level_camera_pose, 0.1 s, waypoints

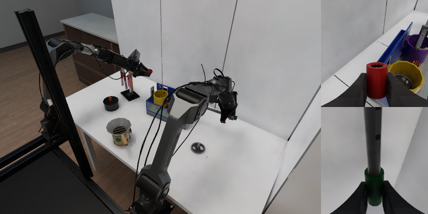R 332 623 708, 41 90 16, 48 -37 80, 20. L -64 550 978, 90 43 0, 0 0 -100, 24. Camera 764, 0 63 78, 100 0 0
R583656427541590516548463580020 L484637495590543500500500400024

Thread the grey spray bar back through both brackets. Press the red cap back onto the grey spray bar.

R567656437542590515549464580000 L484637494590543499499500400000
